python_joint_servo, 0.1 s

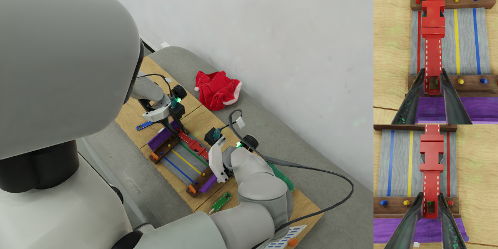R joints -80 -26 124 26 62 31 -7, 300 -48 95, 2 66 -75, 100 0 2, 17. L joints -78 29 -124 25 -58 -28 -11, 299 67 95, 5 -67 -74, -100 -2 -5, 18. Camera 22 -224 755, 40 38 -84, 69 -73 0
right.servo_j([-1.389, -0.452, 2.161, 0.459, 1.076, 0.533, -0.123])
right.gripper.move(0.017)
left.servo_j([-1.367, 0.506, -2.166, 0.439, -1.013, -0.494, -0.187])
left.gripper.move(0.018)

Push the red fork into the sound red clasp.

right.servo_j([-1.381, -0.445, 2.162, 0.480, 1.065, 0.533, -0.132])
right.gripper.move(0.000)
left.servo_j([-1.357, 0.491, -2.165, 0.473, -1.004, -0.502, -0.202])
left.gripper.move(0.000)
